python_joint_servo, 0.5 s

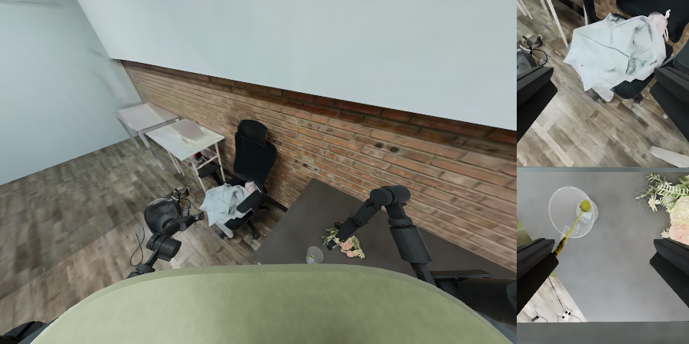R joints -79 66 90 -110 36 122 -11, 377 -352 202, -8 13 -99, 42 -90 -15, 78. L joints -79 -90 106 -100 18 44 -22, 594 396 148, 74 -2 -67, -1 -100 2, 78. Torso joints 340. Base. Camera 120 0 931, 73 1 -69, -1 -100 -2
right.servo_j([-1.385, 1.155, 1.566, -1.924, 0.635, 2.124, -0.192])
right.gripper.move(0.078)
left.servo_j([-1.382, -1.574, 1.845, -1.742, 0.317, 0.760, -0.379])
left.gripper.move(0.078)
torso.move(0.340)
base.move(0.000, 0.000, 0.000)

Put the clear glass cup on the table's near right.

base.move(0.013, 0.002, 0.019)
